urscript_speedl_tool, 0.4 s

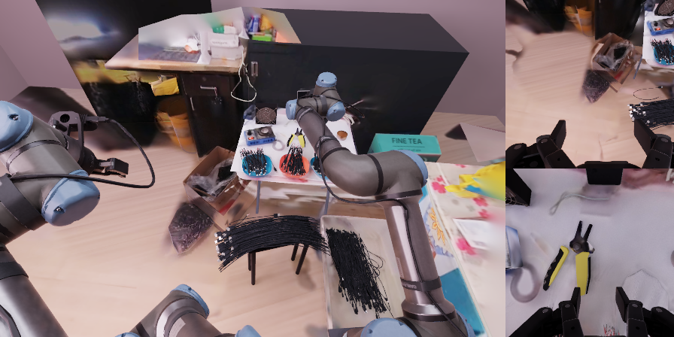R 288 817 1018, -1 97 23, 100 0 4, 50. L -374 495 434, -5 87 49, 100 1 7, 88. Camera 921, 0 74 68, 100 0 0

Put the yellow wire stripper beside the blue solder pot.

speedl(in_tool([-0.151, 0.093, -0.205, 0.00, -0.16, 0.03]), a=5) # right
rq_move(110) # right
speedl(in_tool([0.000, 0.000, 0.000, 0.00, 0.00, 0.00]), a=5) # left
rq_move(0) # left
